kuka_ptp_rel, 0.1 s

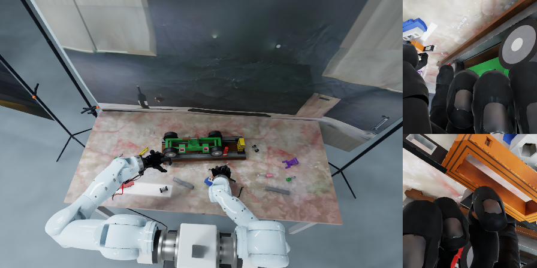R joints -87 -69 47 -104 -97 38 46, 407 -90 51, 10 24 -97, -91 41 1, 37, tips -36 -115 202, -10 -164 192, -7 -127 125, 12 -123 117, 18 -112 91. L joints 81 -23 -59 -102 27 -29 -6, 391 186 176, -26 -67 -70, 93 -38 2, 31, tips -12 126 211, 7 155 200, 4 121 123, 13 120 110, 28 119 94. Camera -91 -23 1274, 54 3 -84, 5 -100 0

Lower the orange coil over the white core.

R: PTP_REL {A1 0.02, A2 -0.34, A3 -0.51, A4 0.17, A5 -0.37, A6 0.02, A7 0.02}
R: GRIP(0.0)
L: PTP_REL {A1 0.26, A2 0.76, A3 -0.36, A4 0.22, A5 -0.41, A6 -0.60, A7 0.38}
L: GRIP(33.2)
